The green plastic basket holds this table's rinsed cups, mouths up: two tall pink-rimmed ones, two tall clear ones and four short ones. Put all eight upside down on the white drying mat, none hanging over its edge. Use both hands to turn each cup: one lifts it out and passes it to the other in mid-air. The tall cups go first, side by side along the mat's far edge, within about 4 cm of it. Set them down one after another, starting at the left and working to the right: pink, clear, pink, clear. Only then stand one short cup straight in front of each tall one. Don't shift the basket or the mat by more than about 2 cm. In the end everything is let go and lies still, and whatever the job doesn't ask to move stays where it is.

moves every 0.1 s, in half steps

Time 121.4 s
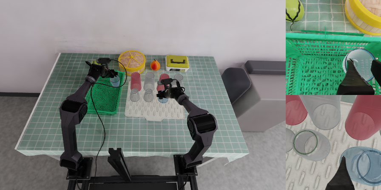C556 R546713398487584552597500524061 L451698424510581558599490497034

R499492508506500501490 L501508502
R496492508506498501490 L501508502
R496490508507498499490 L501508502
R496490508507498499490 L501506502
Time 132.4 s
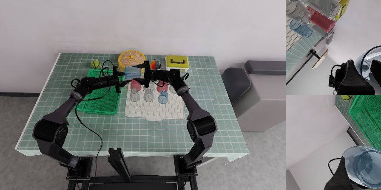C556 R493656391415531542505585447064 L488660387580530551489423563033

R500496503 L500506503
R498496501 L500506503
R500496500 L500506503
R506494501 L493504501
R511494501 L484504499
R523494500 L469502493
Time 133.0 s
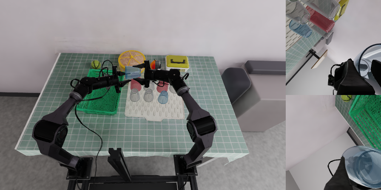C556 R494656392415532543505585447064 L487659387580530552488423563033

R536494500 L457502487
R553500500504498489490 L451504480
R562504495508494481490 L452508474
R572510492513490467490 L452512471
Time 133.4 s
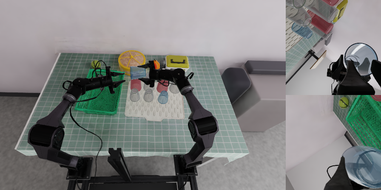C556 R502659394418537543511585448064 L479658384580530553487423563033

R579514492517486459490 L454514470
R585520492519486455490 L460514471498504504500
R588524493520486454490 L462514471
R565516493516488468490 L474512477
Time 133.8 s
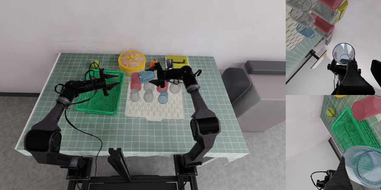C556 R514664393424551540531583454064 L472658381580530553487424563033

R566516494516490468490 L478516479
R572518495516490468490 L478518479
R566516494515490471490 L480518480
R570520496516490468490 L484516482
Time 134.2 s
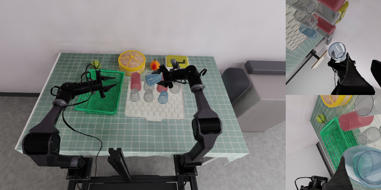C556 R526670394432562540549579462064 L468659378580530553487424563033

R575524495514488466490 L485516484
R569524495513490467490 L489514486
R572528495513490467490 L494514489
R575534495513490465490 L498512491
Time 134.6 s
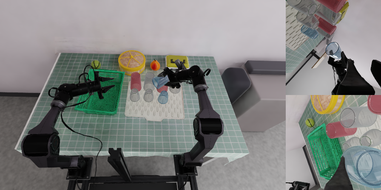C556 R536674395440569541562572469064 L466660377580530553487423563033

R569532495511490469490 L501512494
R573536496511490466490 L501512494
R576540497513490465490 L501512494
R567534499511490469490 L501512494
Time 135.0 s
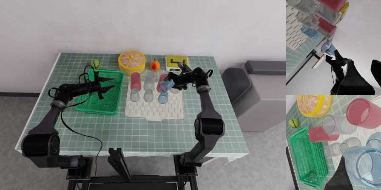C556 R549682395452577541577560478064 L466660376580530552487423563033

R570538502514490466490 L501510494
R572540505515490463490 L501510494
R562536505513492467490 L500510497
R561540506516492465490 L500510497
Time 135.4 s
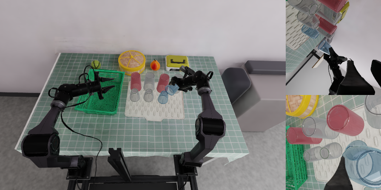C556 R558690395463583543587546485064 L466660376580530552488423563033

R561548506518492461490 L500508497
R549538505516494468490 L500508497
R546544507516492465490 L500508497
R539546508516490462490 L500508497
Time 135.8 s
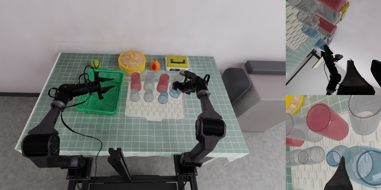C556 R565697396475585546594533491064 L466660376580530552488423563033

R529536505514490469490 L500508497
R519534505512490470490 L500508497
R509530505512492473490 L499508498
R508530507513492475490 L499506498
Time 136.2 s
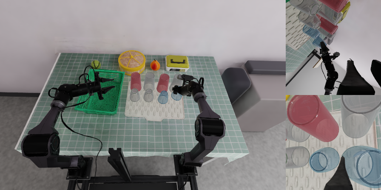C556 R569705397487585550599516498064 L466660376580531551489424563033

R506526505511494479490
R506512505509496485490
R504510505506498488490
R501510504507498489490
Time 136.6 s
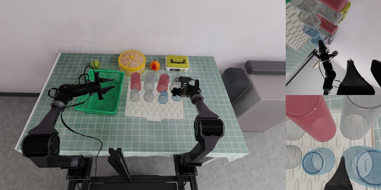C556 R570708398493584553600508501064 L466661376580531551489424564033

R502514503504498489490
R500518503504498489490
R500518503504498489490
R500518503505498491490
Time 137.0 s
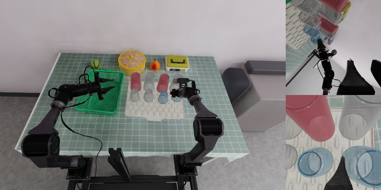C556 R570711398497583555600502503064 L466661376580531551489424564033

R502512503504498492490
R502506503
hold
hold
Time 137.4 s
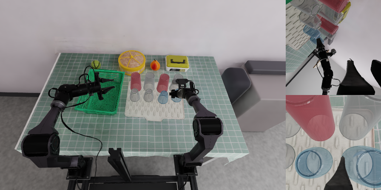C556 R570712398498583556600499504064 L466661376580531551489424564033

hold
hold
hold
hold
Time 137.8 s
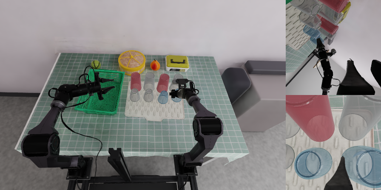C556 R570712398499583556600499504064 L466661376580531551489424564033

hold
hold
R501512502498502501490
R501526504
R501532504
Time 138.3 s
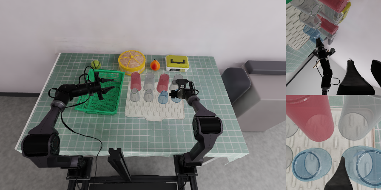C556 R570714399499583556600499503064 L466661376580531551489424564033

R499532506
R499526506500502503490
R499522506
R499516506
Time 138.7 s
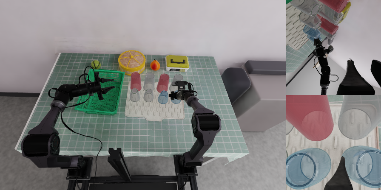C556 R570719399499583555600499503064 L466661376580531551489424564033

R500510503
R501506502500500503514
R500504500498500501514
R502504499498500501511
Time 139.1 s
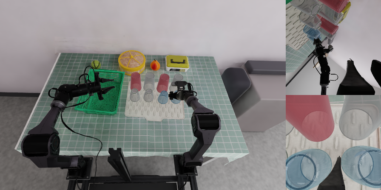C556 R570720400499583556600500503075 L466661376580531551489424564033

R502504499
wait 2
R504490495
R502480493
R503456485
R504432479
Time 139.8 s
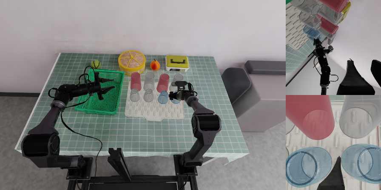C556 R570717398498584555600500504076 L466661376580531551489424564033

R503406475
R505392471
R506392468
R507394467
